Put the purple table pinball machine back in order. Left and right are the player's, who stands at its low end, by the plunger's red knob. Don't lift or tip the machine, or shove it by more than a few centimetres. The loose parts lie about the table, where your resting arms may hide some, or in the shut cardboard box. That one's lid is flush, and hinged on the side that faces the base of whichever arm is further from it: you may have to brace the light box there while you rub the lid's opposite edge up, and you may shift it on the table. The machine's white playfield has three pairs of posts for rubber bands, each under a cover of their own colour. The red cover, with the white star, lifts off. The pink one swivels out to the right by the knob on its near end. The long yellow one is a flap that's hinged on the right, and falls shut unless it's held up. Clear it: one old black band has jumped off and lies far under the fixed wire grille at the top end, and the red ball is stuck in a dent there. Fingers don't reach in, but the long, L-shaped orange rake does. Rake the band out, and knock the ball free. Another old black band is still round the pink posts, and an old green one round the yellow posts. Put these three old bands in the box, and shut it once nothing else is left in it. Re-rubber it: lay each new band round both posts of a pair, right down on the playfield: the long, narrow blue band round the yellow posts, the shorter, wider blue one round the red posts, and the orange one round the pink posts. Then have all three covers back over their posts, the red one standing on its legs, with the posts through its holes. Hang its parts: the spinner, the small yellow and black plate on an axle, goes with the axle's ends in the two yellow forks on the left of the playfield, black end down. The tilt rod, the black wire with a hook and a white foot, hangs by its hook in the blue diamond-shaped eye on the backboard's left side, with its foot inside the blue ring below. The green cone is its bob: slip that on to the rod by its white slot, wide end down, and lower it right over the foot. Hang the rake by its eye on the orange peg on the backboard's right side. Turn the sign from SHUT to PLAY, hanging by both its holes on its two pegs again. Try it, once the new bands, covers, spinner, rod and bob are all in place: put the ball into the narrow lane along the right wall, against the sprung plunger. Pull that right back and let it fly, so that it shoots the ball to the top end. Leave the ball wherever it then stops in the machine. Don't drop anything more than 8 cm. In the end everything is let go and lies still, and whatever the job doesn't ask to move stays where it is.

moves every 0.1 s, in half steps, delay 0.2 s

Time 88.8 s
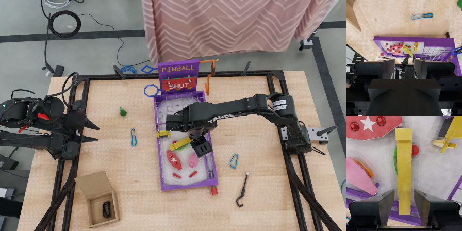C564 R515736341499600509458492590034 L433694330572569500500500600035

hold
hold
R500500498500500500495
R500500500500500498495
R500500500500500500494
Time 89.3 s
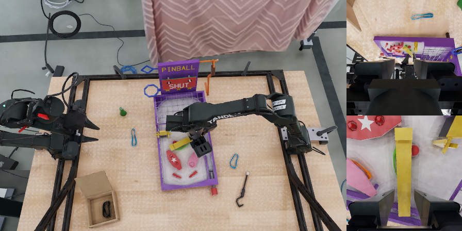C564 R515737341499600509457492590033 L433694330572569500500500600035

R498500500500500500494
R502500500500500498494
R500498500500500500494
R500500500500500500494
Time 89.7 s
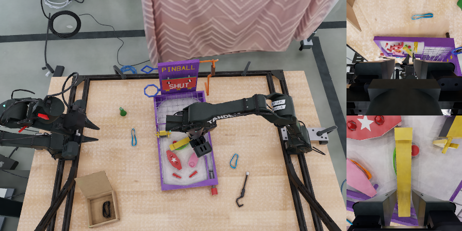C564 R515737341499600509457492590025 L433694330572569500500500600035

R500500500500500500494
R500500500500500500495
R500500500500500500495
R500500500500500500507
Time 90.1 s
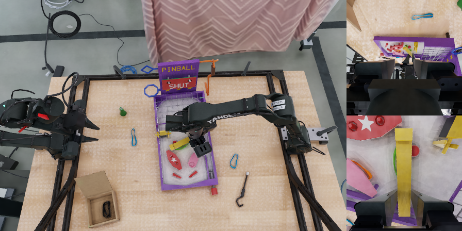C564 R515737341499600508457492590022 L433694330572569500500500600035

hold
hold
hold
R500496500496500509500
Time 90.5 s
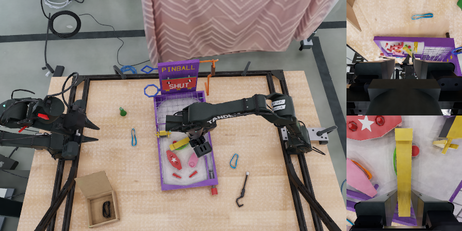C564 R515737341499600508457492590022 L433694330572569500500500600035

R500492500491498518500
R500484498481496537500
R499478496473494550500
R504476497473494557500
R504476497473494559500
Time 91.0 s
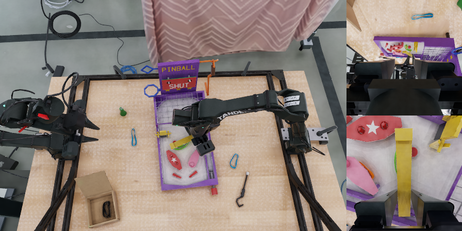C564 R515734341481598499457493590022 L433694330572569500500500600035

R508478498471494559500
R511476502471492557500
R515480501473492557500
R517480503473494557500
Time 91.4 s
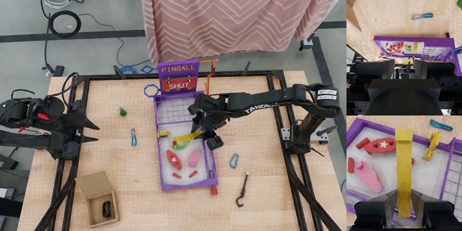C564 R516729341444581479457493590022 L433694330572569500500500600035

R519484504474494554500
R519484504476494552500
R515490503483496536500
R511496502488496523500
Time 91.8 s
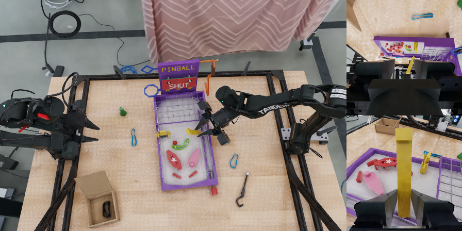C564 R518725341422552466456493590022 L433694330572569500500500600035

R504498501494498509500
hold
hold
hold
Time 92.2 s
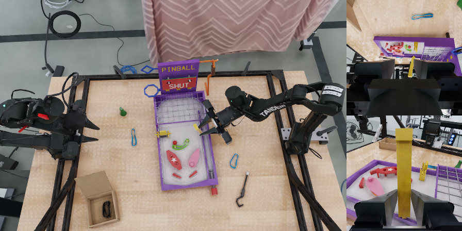C564 R520723342414533460456493589022 L433694330572569500500500600035

hold
L514508499507510505500
L529514500514522507500
L557528501529546514500
L580540502539564521500
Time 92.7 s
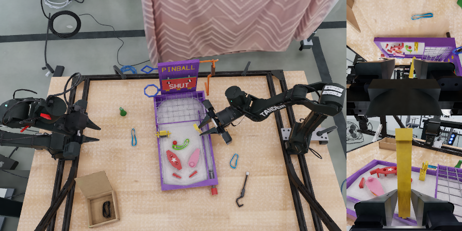C564 R520723342414533460456493589022 L434694330571570500502499600035

L595546503546574523500
L599546506548576523500
L601544506549576523500
L602544508550576525500
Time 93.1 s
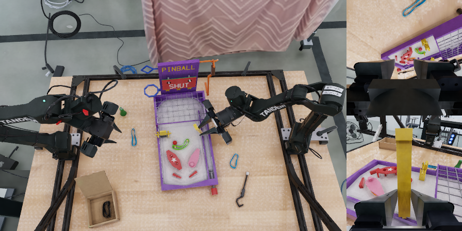C564 R520723342414533460456493589022 L451703330556582491549476584035

L600544508550576525500
L600546508548576525500
L600544508550576525500
L602542510550576525500
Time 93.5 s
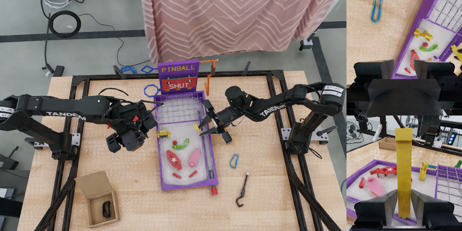C564 R520723342414533460456493589022 L472713331536593496588468536035

L600542510550578525500
L600544510550578525500
L594538509546570523500
L586534509541562520500
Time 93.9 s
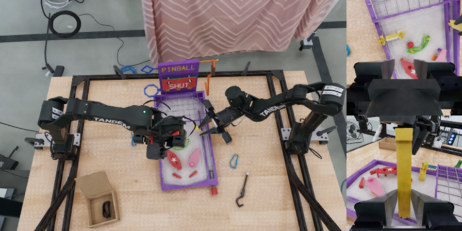C564 R520723342414533460456493589022 L492723333521597512595483475035

L558524506529544514500
L538514505518528509500
L517506503509512504500
L506502501
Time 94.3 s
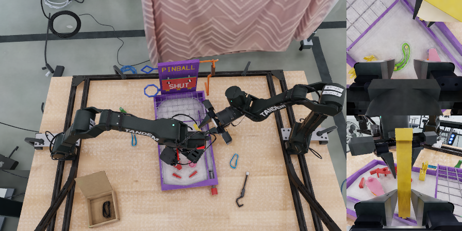C564 R520723342414533460456493589022 L506729333517595527579503439035

hold
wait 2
L503510504
L504524507
L507534513
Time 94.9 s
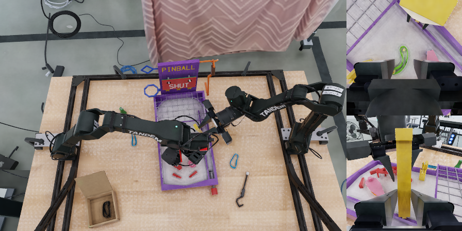C564 R520723342414533460456493589022 L508730334516594530577507436035

L509542514
L506532511
L504522507
L503508504
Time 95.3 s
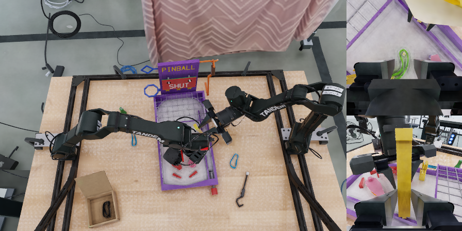C564 R520723342414533460456493589022 L509737336516594530577507436035

hold
hold
hold
L500500500500500500494
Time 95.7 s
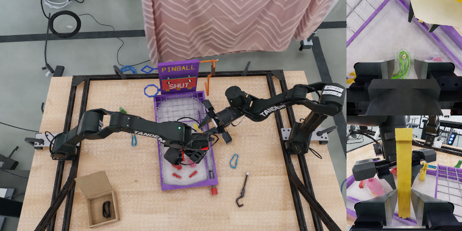C564 R520723342414533460456493589022 L509739337516594530577507436035

L500500500500500500494
L500500500500500500488
L500500500500500500488
L498502500500500500488
L500500500500500500489
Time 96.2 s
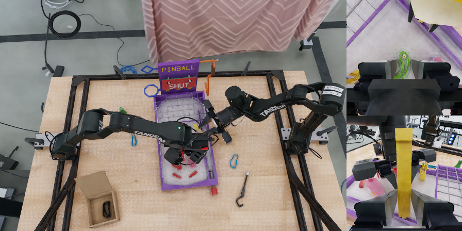C564 R520723342414533460456493589022 L509739337516594530577507436026

L500500500500500500490
L500500500500500500491
L500500500500500500494
L500500500500500498504
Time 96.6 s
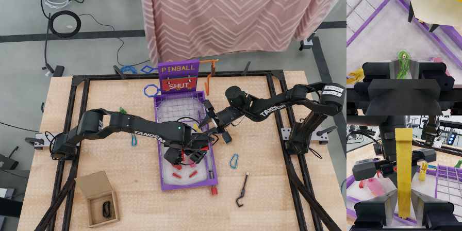C564 R520723342414533460456493589022 L509739337516594530577507436017

hold
hold
hold
hold
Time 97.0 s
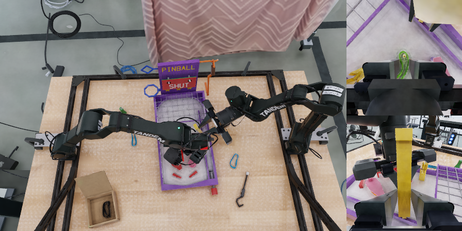C564 R520723342414533460456493589022 L509739337517594530577506436017

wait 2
L500482498
L499464496
L498448492
L496442491498498500500
L473460477498490500500
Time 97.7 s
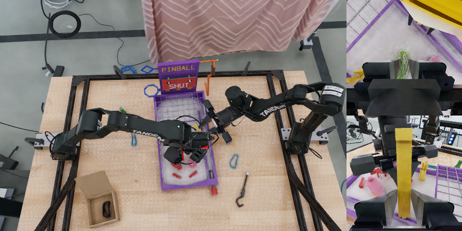C564 R520723342414533460456493589022 L509735336517594530576507436017

L451482461498484498500
L422496436496474499500
L403494424496468499500
L393492418496464499500
